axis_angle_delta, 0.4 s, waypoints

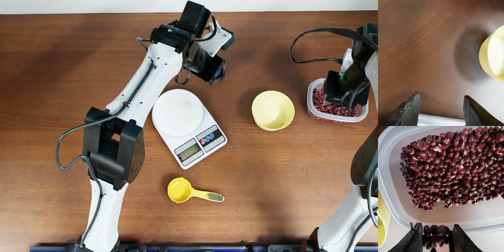R 390 -333 105, 0 2 -100, -33 -94 -2, 21. L 463 -27 140, 18 -49 -85, -66 -70 27, 41. Camera 29 35 908, 34 1 -94, 0 -100 -1

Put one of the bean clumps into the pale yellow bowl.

right position: 0.3 -0.3 1.8; rotation: -0.31 -0.95 0.00 2.7; gripper: 1.9
left position: 0.0 0.0 0.0; gripper: 4.2
